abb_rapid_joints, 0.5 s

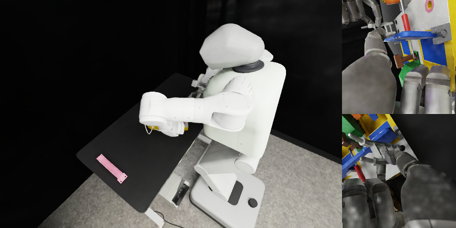R joints 107 -57 -55 112 134 -17 -11, 351 -147 115, 80 36 -49, 52 -82 25, 6, tips -39 -88 192, -40 -101 193, -24 -79 96, -4 -83 91, 16 -88 80. L joints 103 -29 -63 106 4 -36 21, 331 32 96, -13 -84 -52, 75 26 -61, 93, tips -57 44 199, -59 153 198, -25 76 100, -5 79 94, 14 83 85. Camera -22 656 935, 36 -57 -74, -84 -54 0
T_ROB_R: MoveAbsJ [107.4,-57.4,-55.3,111.7,133.5,-16.6,-10.7], vmax, fine, tool0;
T_ROB_R: g_MoveTo 6.1;
T_ROB_R: Set_thumb [-38.9,-88.3,191.5];
T_ROB_R: Set_index [-39.6,-101.5,192.8];
T_ROB_R: Set_middle [-23.9,-78.6,96.1];
T_ROB_R: Set_ring [-4.4,-82.7,90.5];
T_ROB_R: Set_little [16.4,-88.1,79.7];
T_ROB_L: MoveAbsJ [102.7,-28.9,-63.0,105.7,3.9,-35.7,20.8], vmax, fine, tool0;
T_ROB_L: g_MoveTo 93.0;
T_ROB_L: Set_thumb [-57.5,44.2,198.9];
T_ROB_L: Set_index [-58.7,153.4,197.6];
T_ROB_L: Set_middle [-24.9,76.5,99.5];
T_ROB_L: Set_ring [-4.7,78.7,94.2];
T_ROB_L: Set_little [14.1,82.5,84.6];

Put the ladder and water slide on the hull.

T_ROB_R: MoveAbsJ [105.8,-56.9,-55.0,110.7,133.9,-15.2,-11.8], vmax, fine, tool0;
T_ROB_R: g_MoveTo 0.0;
T_ROB_R: Set_thumb [-39.0,-88.2,191.6];
T_ROB_R: Set_ring [-4.3,-82.5,90.7];
T_ROB_R: Set_little [16.3,-88.2,79.6];
T_ROB_L: g_MoveTo 94.9;
T_ROB_L: Set_thumb [-57.3,44.8,199.0];
T_ROB_L: Set_index [-58.6,153.2,197.7];
T_ROB_L: Set_ring [-4.8,78.7,94.1];
